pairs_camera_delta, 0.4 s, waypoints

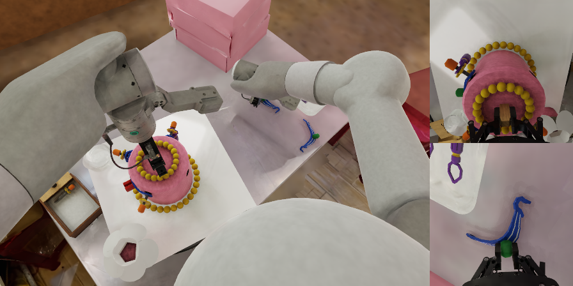R 166 -164 1036, 28 10 95, -41 91 2, 16. L -122 32 595, 1 42 91, 48 79 -37, 14. Camera 897, 0 -42 -91

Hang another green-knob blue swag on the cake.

R: grip=-13 | L: position x=-1 y=+2 z=+5 rotation rx=+0.0 ry=-0.2 rz=-0.4 grip=+18
